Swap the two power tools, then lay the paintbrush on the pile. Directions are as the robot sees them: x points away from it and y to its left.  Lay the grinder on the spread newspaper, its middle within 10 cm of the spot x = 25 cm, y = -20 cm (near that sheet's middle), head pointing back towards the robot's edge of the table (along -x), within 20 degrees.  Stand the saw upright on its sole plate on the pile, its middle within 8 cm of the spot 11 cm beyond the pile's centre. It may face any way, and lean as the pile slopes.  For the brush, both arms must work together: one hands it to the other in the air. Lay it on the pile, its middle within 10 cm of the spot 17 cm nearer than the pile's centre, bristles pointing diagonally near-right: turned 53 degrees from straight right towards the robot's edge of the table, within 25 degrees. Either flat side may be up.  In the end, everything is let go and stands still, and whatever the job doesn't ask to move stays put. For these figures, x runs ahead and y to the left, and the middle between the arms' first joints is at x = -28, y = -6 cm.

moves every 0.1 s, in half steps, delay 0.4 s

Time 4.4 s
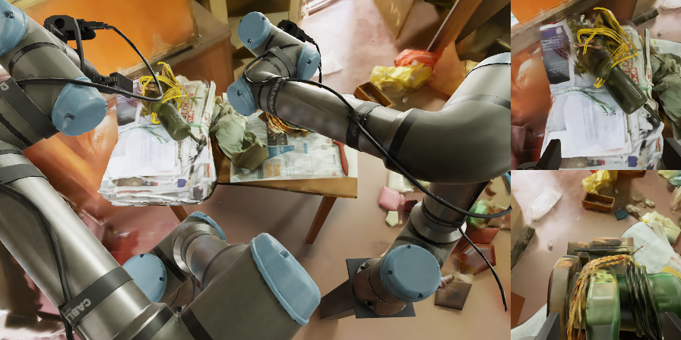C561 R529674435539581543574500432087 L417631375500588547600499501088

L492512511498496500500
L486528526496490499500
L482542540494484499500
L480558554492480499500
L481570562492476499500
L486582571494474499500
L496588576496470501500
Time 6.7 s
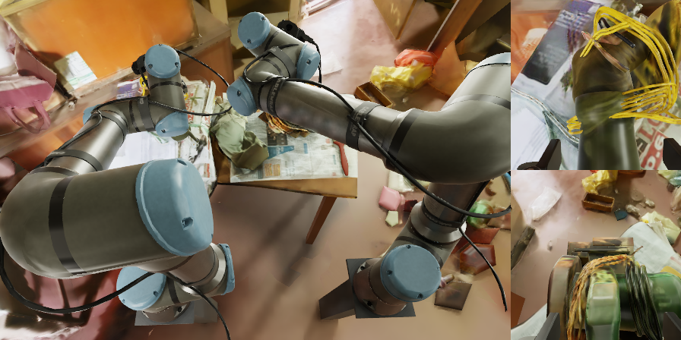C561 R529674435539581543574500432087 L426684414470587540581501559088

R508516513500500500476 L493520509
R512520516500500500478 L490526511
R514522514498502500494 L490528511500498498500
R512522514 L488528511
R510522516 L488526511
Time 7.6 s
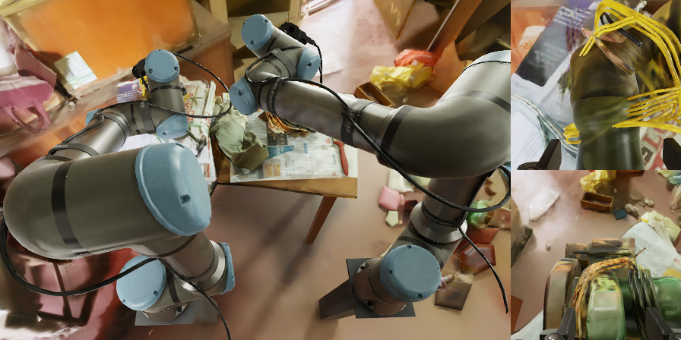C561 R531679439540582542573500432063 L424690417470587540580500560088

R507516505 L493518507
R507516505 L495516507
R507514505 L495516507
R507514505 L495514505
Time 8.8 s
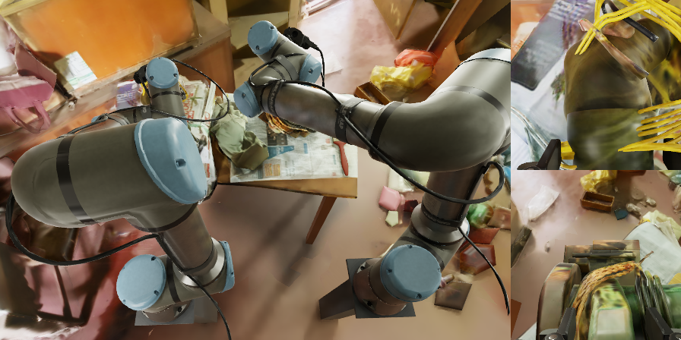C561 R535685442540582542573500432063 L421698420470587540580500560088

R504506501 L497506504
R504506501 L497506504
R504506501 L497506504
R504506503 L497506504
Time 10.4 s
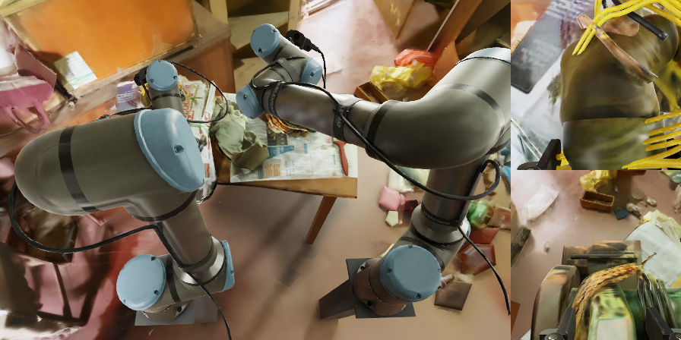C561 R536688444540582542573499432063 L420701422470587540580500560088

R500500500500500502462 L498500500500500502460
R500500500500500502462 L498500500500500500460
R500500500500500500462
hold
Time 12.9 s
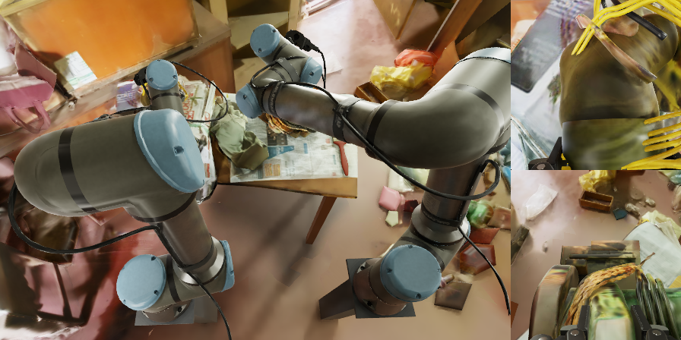C561 R536688444540582541573499432038 L420701421471587539580500560077

R500486502 L497488504
R497486504 L497488506
R497484504 L499488506
R497482504 L499486506
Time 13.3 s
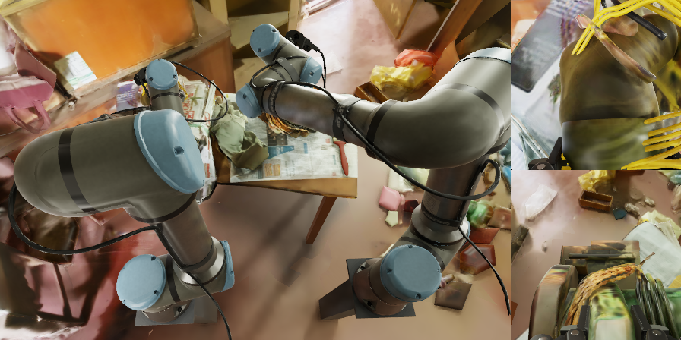C561 R536688443540582541573498432038 L420701421471587539580500560077

R499478504 L499482504
R497476504 L499480504
R497468506 L499476506
R497466506 L499474506
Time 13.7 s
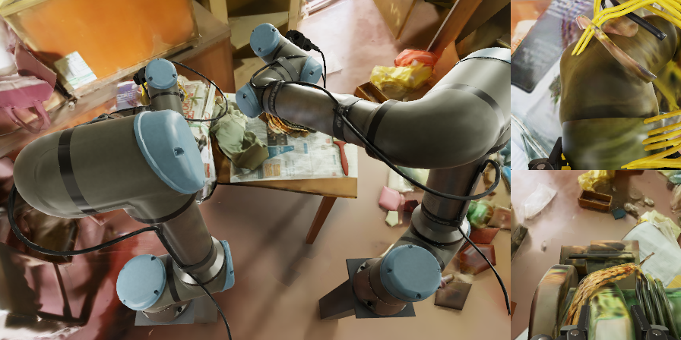C561 R537688443541582541573498432038 L420700421471588539580500560077

R497462506 L499468506
R499460504 L499466504
R499468504 L499474506
R499476504 L499484506
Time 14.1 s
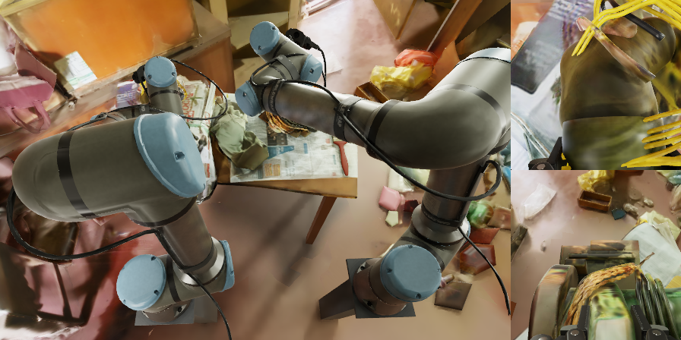C561 R536686443541582540573497432038 L420698421471588539580500560077

R497484504 L499490506
R497484504 L499490506
R497484504 L499492506
R499484506 L499492506
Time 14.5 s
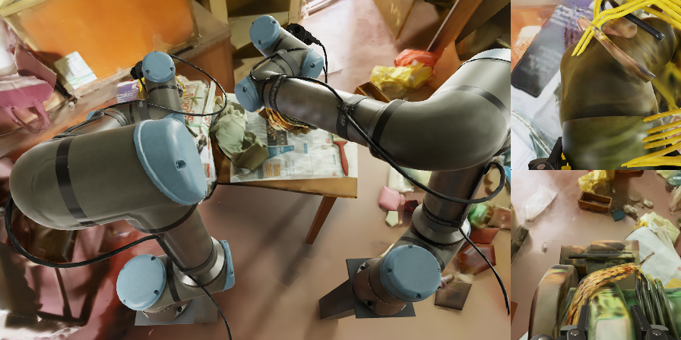C561 R536683443541582541573498432038 L420695421471587539580500560077

R499484506 L499492506
R497484506 L499492504
R497486504 L499492504
R497486504 L499492504
R499486504 L499492504
R499486504 L499492504
R499486504 L499494504
R499486504 L499494504
R499486504 L500494502
R499486504 L500496502
R499486504 L500496502
R499486504 L500496502
R499486504 L500496502
R499486504 L500496502
R499486504 L500496502
R499486504 L500496502
R499486504
R499486504
R499486504
R499486504
R499486504
R499482504 L500496500
R499478504 L500492500
R499470504 L498486498
R497464506 L499484496
R497456504 L497476495
R497454504 L497472495
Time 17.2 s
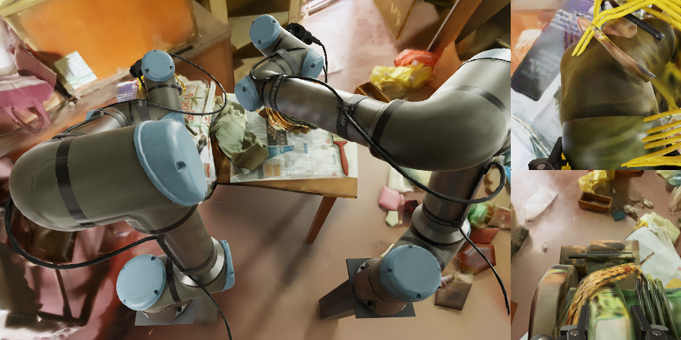C561 R536683443541582541573497432038 L420693422470587540580500560077

R499450504 L495470493
R497450506 L495470493500498500490
R499450504 L495470493
R499452504 L495470493
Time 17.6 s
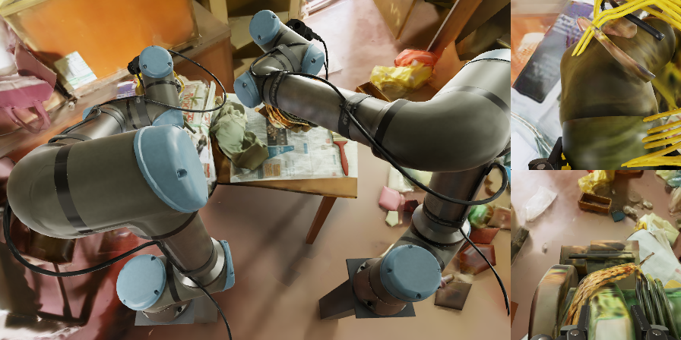C561 R536679443541582540573497432038 L420690421470587540580500560077

R499452504 L493474489498496500490
R499452504 L491474489498492500490
R499450504 L490474486498490498490
R499452504 L490474486500490498490
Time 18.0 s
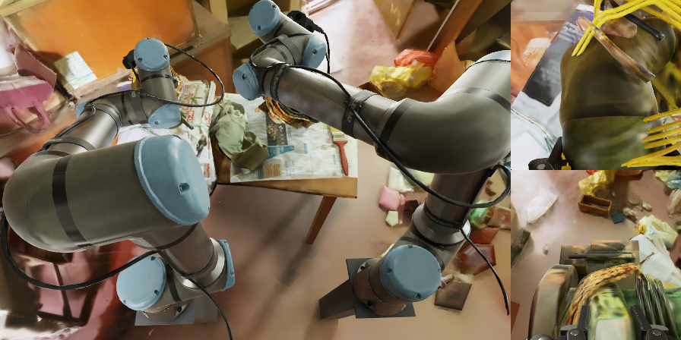C561 R536673443541582540573497432038 L419684421470587540580500561077

R497452504504496503490 L488478482500490498490
R495452503504494503490 L487480480500488498490
R494450503504490503490 L485482478498488498490
R492452503503492505490 L485482480498488498490
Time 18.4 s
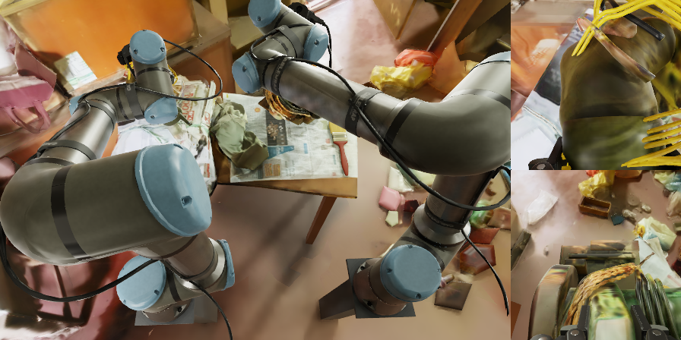C561 R536667443541582540573497432038 L417678418469587538576500565077

R490454503504490503490 L485486478498488498490
R483454504504490503490 L481490475500486498490
R481454503504488503490 L482492471500486498490
R484456502504488503490 L484496472498486498490
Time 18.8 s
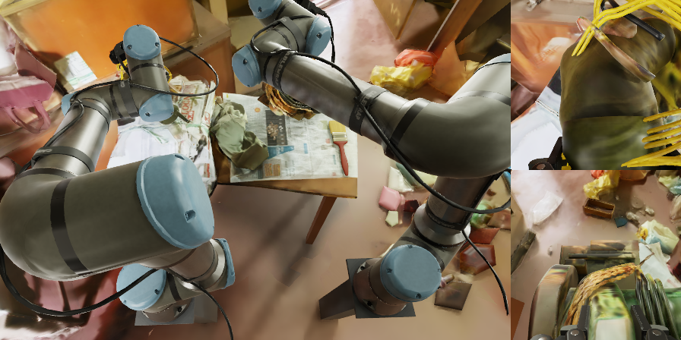C561 R536661443539582542576497435038 L415674415467587535572499570077

R480462501504488503490 L484496472498486498490
R473464502504488503490 L482498471498486498490
R469464504504486503490 L480496471498484498490
R471466504503486505490 L482502471496486497490
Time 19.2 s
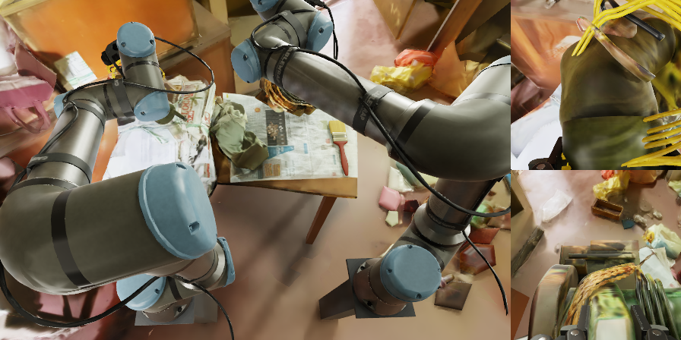C561 R533657443536582545580498440038 L412672411465587534566498575077

R469472504504486503490 L482502471498484498490
R467474502503486505490 L481498473500484498490
R464478501504484503490 L482500469499482496490
R467480502504484503490 L484500472499484496490
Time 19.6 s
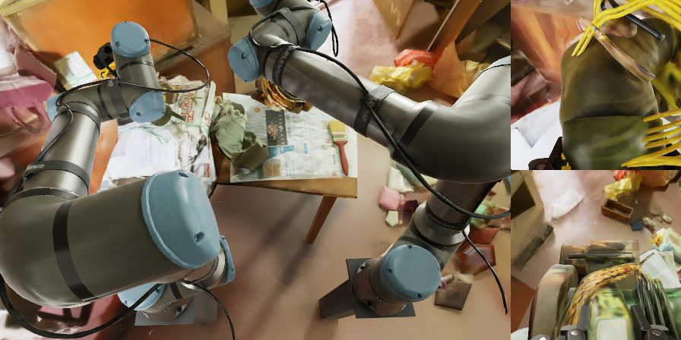C561 R528653443532582548585497448038 L408671406463588529558498581077

R467482502504484503490 L482500471498484498490
R469484502504484503490 L482498471498484498490
R465484501503484505490 L482500469496482497490
R467484502502484502490 L484500470499482496490
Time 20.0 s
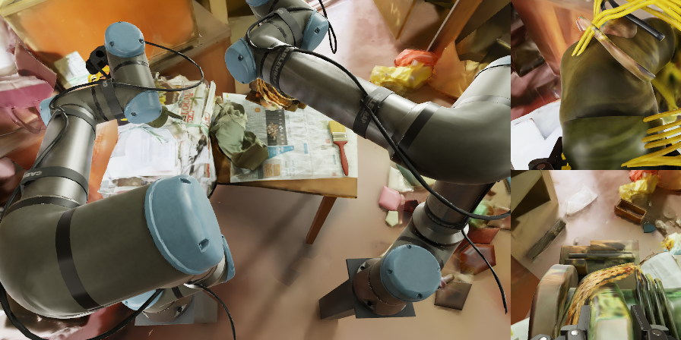C561 R522651443526582551590498456038 L405670401462589525549496587077

R467484502502484502490 L481498473498482498490
R467484502504482503490 L480498471498482498490
R463486503504482503490 L482500469498482498490
R465488501502482502490 L482496471501482496490
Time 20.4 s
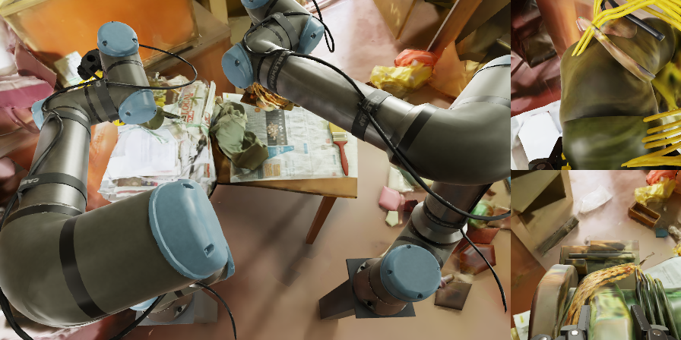C561 R517651443522582553593498465038 L402670397461590521541496591077

R467484502502482502490 L482498471499482496490
R465484503503482505490 L484500472497480495490
R463486503503480505490 L482496471498480498490
R465488501504482503490 L482496471498482498490
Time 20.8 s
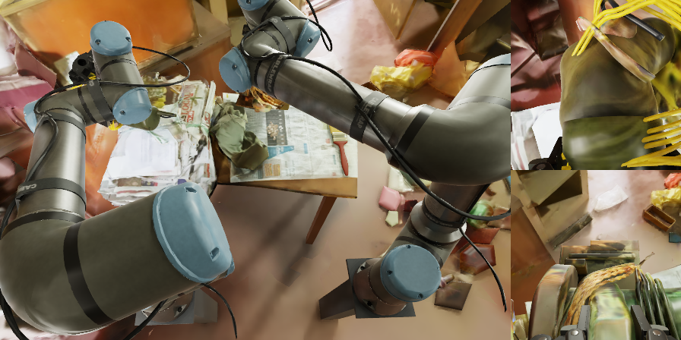C561 R510652443515582555597498477038 L398668391460590517530495595077

R467488502502480502490 L482498471498482498490
R467488502502482502490 L484502472499482496490
R465488501502480502490 L482498471501480496490
R465484503504482503490 L482498471499482496490
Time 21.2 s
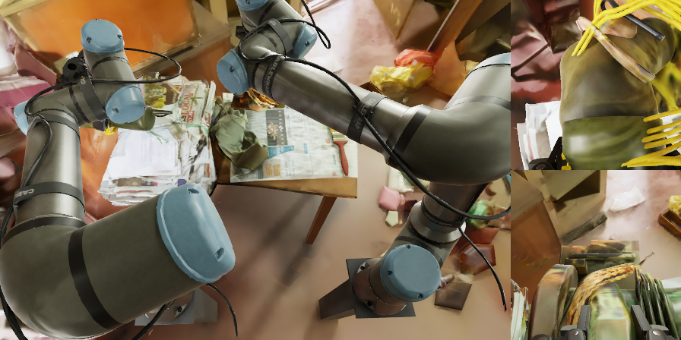C561 R504651443508582556599499489038 L395667386460591511518495598077

R463482503503480505490 L484498472498482498490
R463484503503480505490 L482496471498482498490
R464482501503478505490 L482496471498480498490
R465484503504480503490 L484498472499482496490
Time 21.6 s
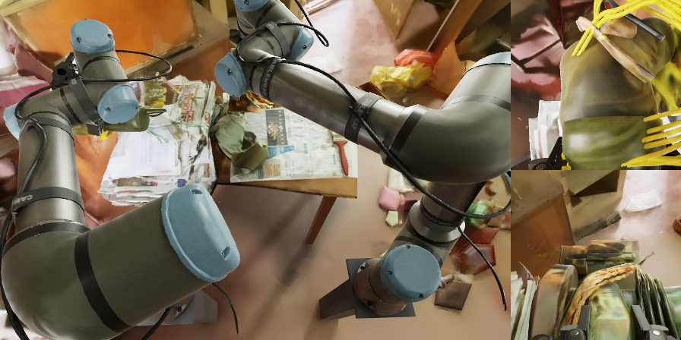C561 R500652442502583556600498499038 L392667382461592507508495600077

R465484501504480503490 L483498473499482496490
R463484503504480503490 L482498471499482496490
R464480501503480505490 L482500471498480498490
R463482503501480504490 L484498472498482498490
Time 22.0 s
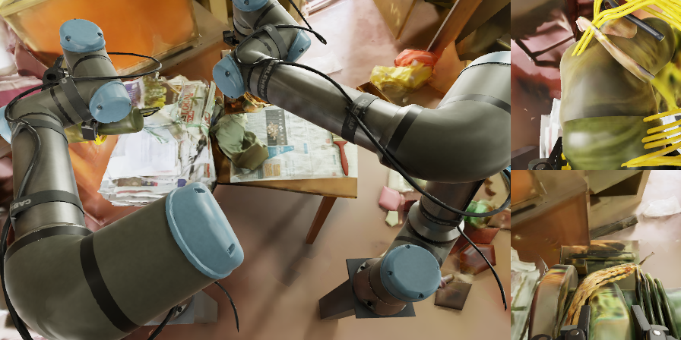C561 R493652442493583556599499514038 L389666377462592502495496600077

R465482501501480504490 L484498472498482498490
R463480503503480505490 L484498470499484496490
R463480503503480505490 L484498472499482496490
R465480503503480505490 L484498472499484496490
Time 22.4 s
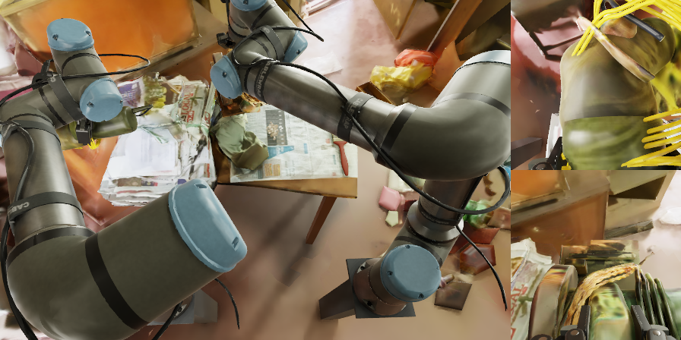C561 R488652442487583555597498525038 L386665373463593498485496599077

R465482503504480503490 L483498473498484498490
R465482503504480503490 L484498472498484498490
R463480503503480505490 L484498472498484498490
R464478501501480504490 L482496471499484496490
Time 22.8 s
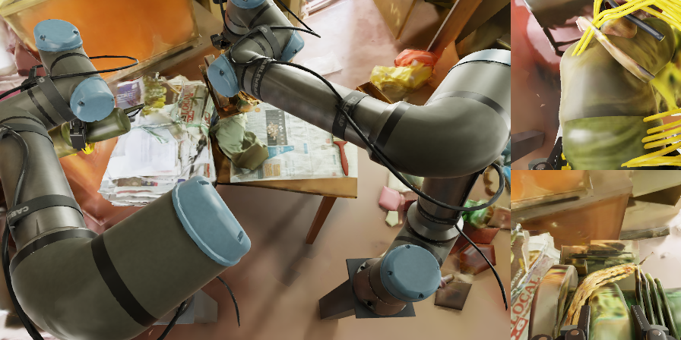C561 R481652442479583552592499539038 L383664367466594493473497596077

R465480503503482505490 L484498472499486496490
R465480503503482505490 L484496472501486496490
R464482501503480505490 L484498472500486498490
R464478501503480505490 L484498472498486498490
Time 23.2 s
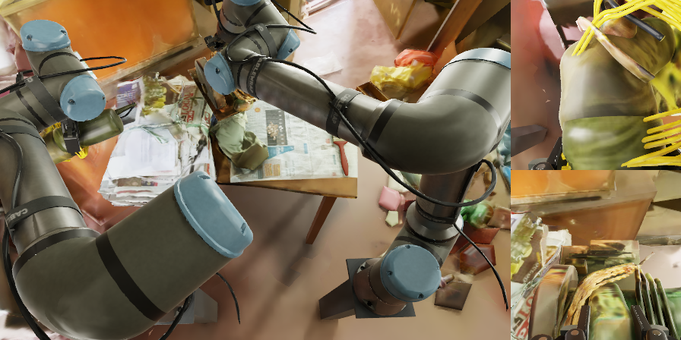C561 R476652441474583549587499549038 L380663363467594490465497593077

R465478503503482505490 L486500472498486498490
R465480501501482504490 L484498472498488498490
R463478503501482504490 L482498471498488498490
R465480501502482502490 L486500472499488496490
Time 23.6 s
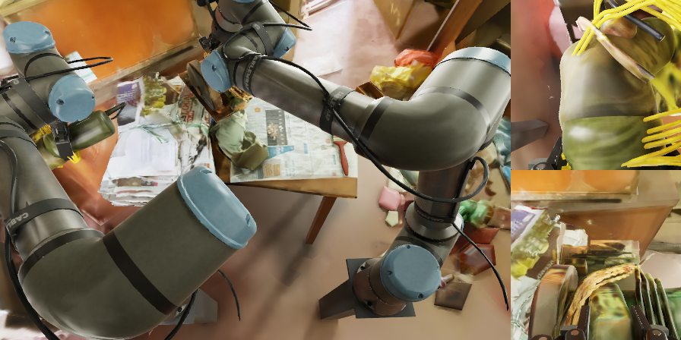C561 R469652441467583545580499560038 L376662357470594487455498589077

R465480501504482503490 L485498476498488498490
R465480501503482505490 L487498476498490498490
R462480501503482505490 L487498478498492498490
R465480501501482504490 L489500478498492498490
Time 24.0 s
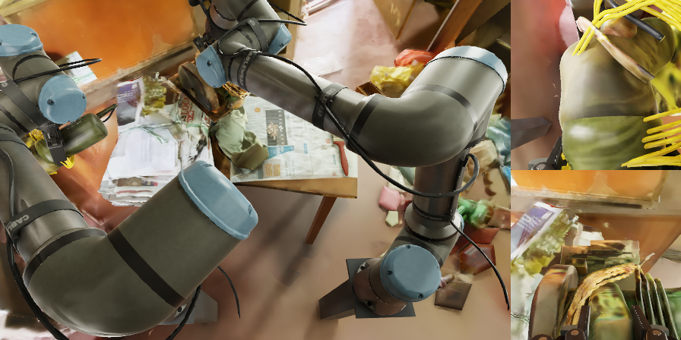C561 R463652441462583540573500569038 L373662353472595485449499586077

R465480501503484505490 L490500483500494498490
R464480499501484504490 L492500485
R464480501503484505490 L492500485500496498490
R464476501503484505490 L494502485
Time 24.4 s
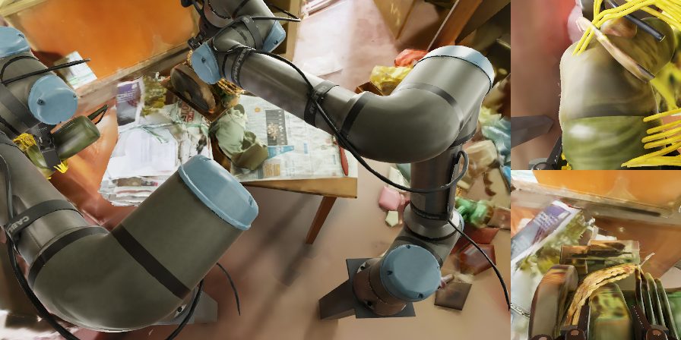C561 R457652441458583536564499577038 L370661349473595483444499583077

R466480499503484505490 L496504487498496498490
R464480499502484502490 L497502490
R462480499502484502490 L499504492
R464480499501486504490 L499502494
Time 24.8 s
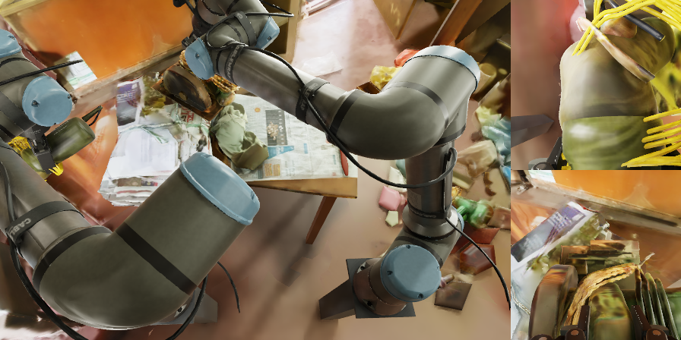C561 R452652441454583532557500582038 L369660347474595483442499581077

R466478499503486505490 L501502496
R464478499501486504490 L501504496
R464478499501486504490 L501504496
R464480499501488504490
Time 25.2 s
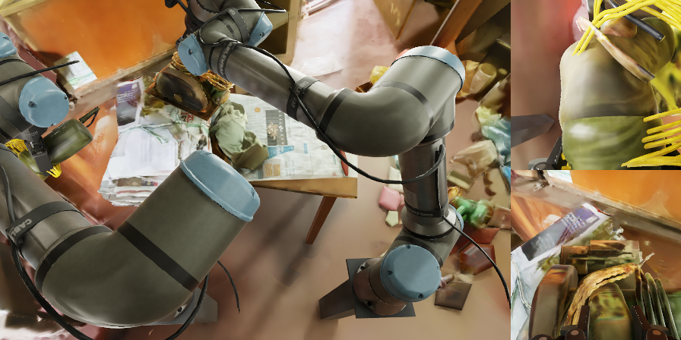C561 R446652440451583527548500588038 L368660345474595482441499581077

R466480497503488505490
R464478499503490505490
R464478497501488504490
R464478499501490504490
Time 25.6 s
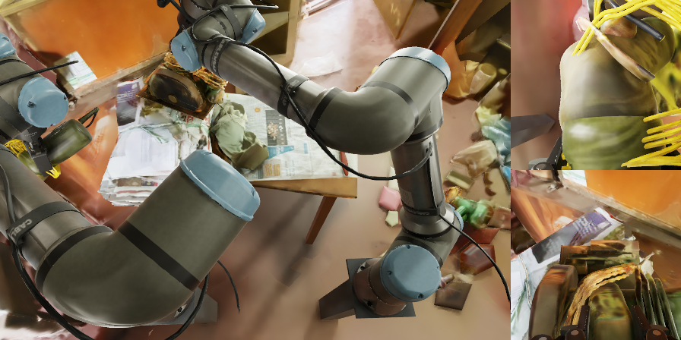C561 R440652440449583522541501591038 L368660345475595482441499581077

R466480499501492504490
R464480499503496505490
R462478499503496505490
R466478499504496503490
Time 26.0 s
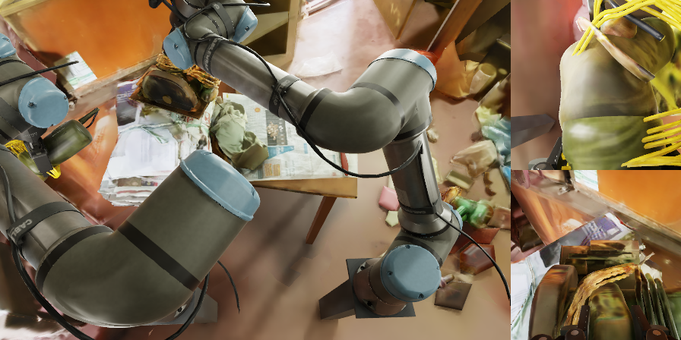C561 R434652440448583519534500594038 L368660345475595482441500581077

R468482500
R470486498
R470488500
R474486500
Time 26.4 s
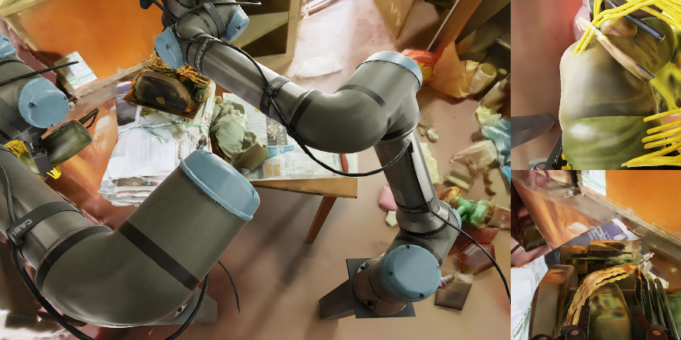C561 R429652440447583518532500595038 L368661345475595482441500581077

R478484501
R482488500
R486490500
R490494501
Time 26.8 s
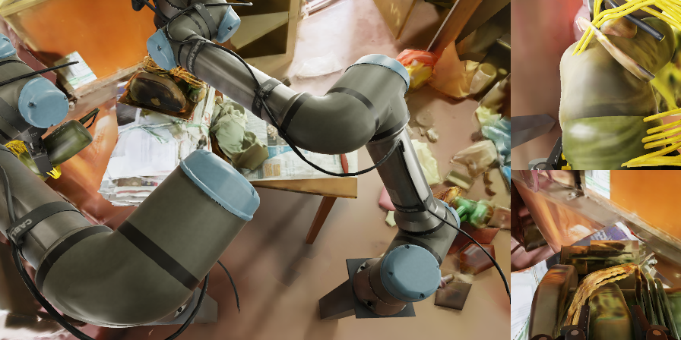C561 R423654440447583518532500595038 L368661345475595482441500581077

R490492501
R494490499
R494488499
R496488499
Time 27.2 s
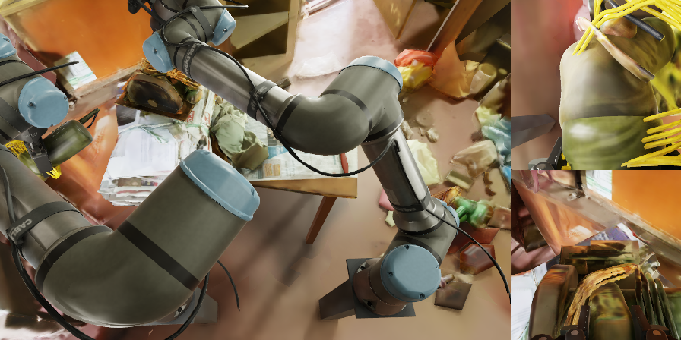C561 R421655439447583518532500595038 L368661345475595482441500581077

R496488501
R496488501
R496488501
R496488501
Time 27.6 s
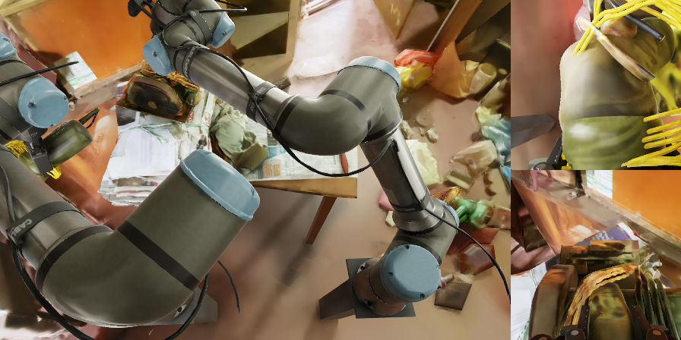C561 R421657439447583518532500595038 L368661345475595482441500581077

R498490500
R496486499
R498486500
R496480501
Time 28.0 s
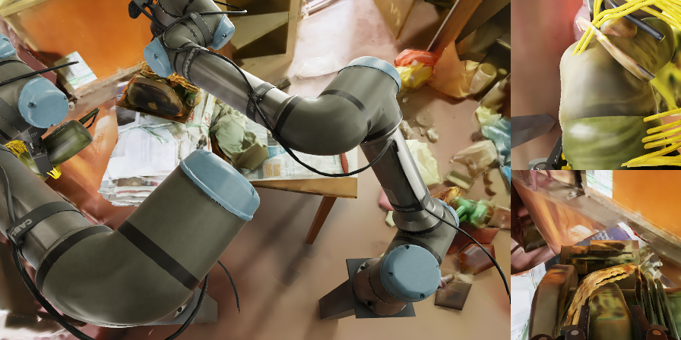C561 R421659439447583518532500595038 L368661345475595482441500581077

R496480501
R498480502
R498482502
R498484502
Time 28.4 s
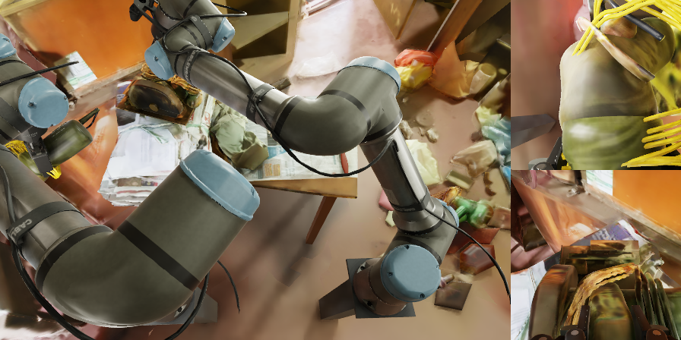C561 R421661439447583518532500595038 L368661345475595482441500581077

R496484501
R496482501
R498482502
R498484500
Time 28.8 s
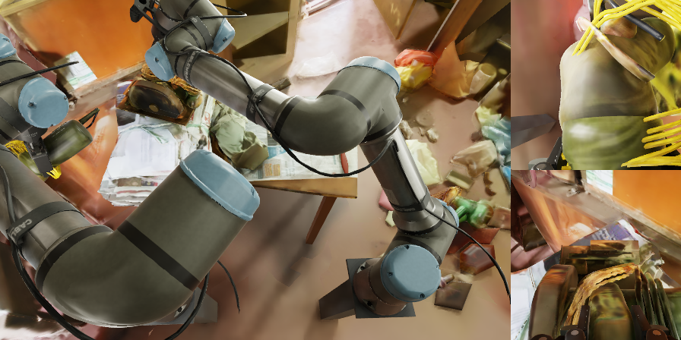C561 R421661439447583518532500595038 L368661345475595482441500581077

R498486500
R496482501
R498478502
R498478502
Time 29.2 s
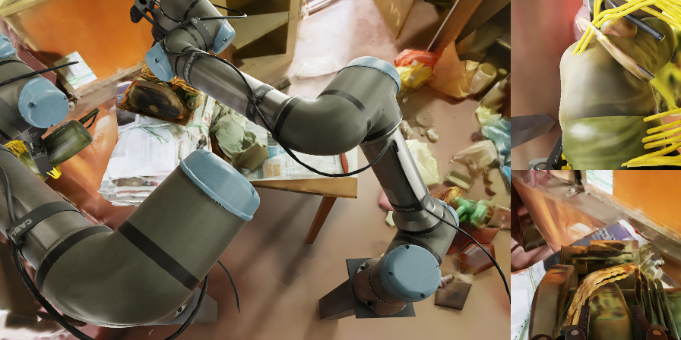C561 R421662439447583518532500595038 L368661345475595482441500581077

R498478500
R498478500
R498478500
R498478500
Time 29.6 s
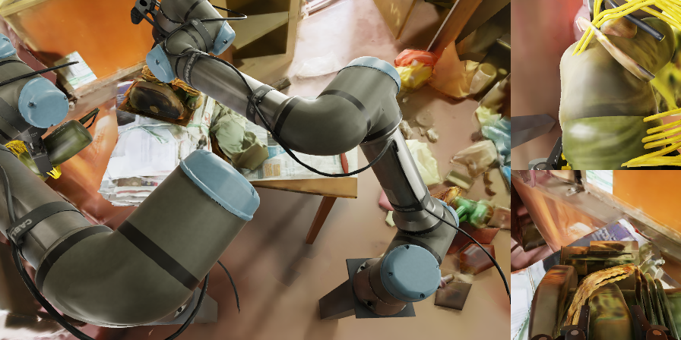C561 R420662439447583518532500595038 L368661345475595482441500581077

R498478500
R498478502
R498476502
R498476502
R498476500
R498476500
R496480501
R498484502
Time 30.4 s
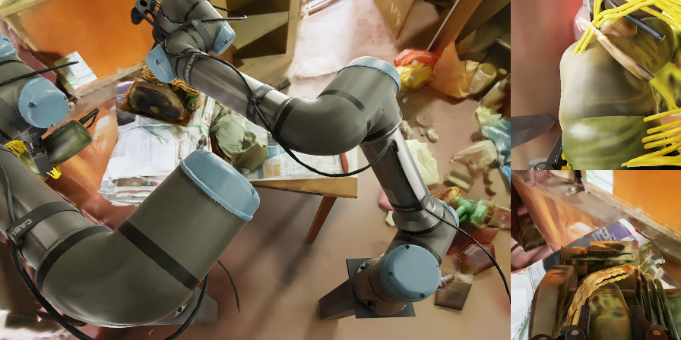C561 R421663439447583518532500595038 L368661345475595482441500581077

R498486502
R498490500
R498490500
R498494498
R496496497
R498500498
